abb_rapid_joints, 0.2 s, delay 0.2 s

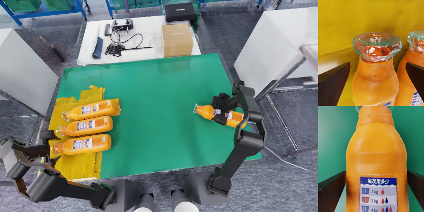R joints -23 117 89 -63 -21 -89, 374 -344 46, 13 34 -93, 91 -41 -3, 86. L joints 58 107 78 -58 21 -33, 240 516 62, 34 -15 -93, 94 4 34, 78. Camera 13 -8 834, 48 -2 -87, -8 -100 -2
T_ROB_R: MoveAbsJ [-23.0,117.1,88.9,-62.8,-21.2,-88.9], vmax, fine, tool0;
T_ROB_R: g_MoveTo 85.5;
T_ROB_L: MoveAbsJ [58.2,106.9,77.9,-57.7,21.4,-33.3], vmax, fine, tool0;
T_ROB_L: g_MoveTo 78.4;

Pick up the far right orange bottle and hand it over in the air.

T_ROB_R: MoveAbsJ [-22.5,117.4,87.4,-61.0,-21.2,-88.3], vmax, fine, tool0;
T_ROB_R: g_MoveTo 63.8;
T_ROB_L: MoveAbsJ [58.5,98.2,81.8,-70.4,21.5,-32.9], vmax, fine, tool0;
T_ROB_L: g_MoveTo 78.1;
